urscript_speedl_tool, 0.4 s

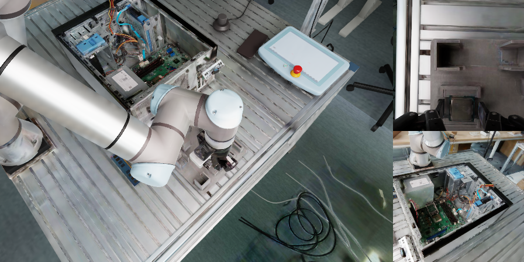R 56 737 279, 0 100 0, -69 0 73, 52. Camera 763, 0 89 46, 100 0 0

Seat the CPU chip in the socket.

speedl(in_tool([0.001, -0.001, 0.000, 0.00, 0.00, 0.00]), a=5)
rq_move(221)
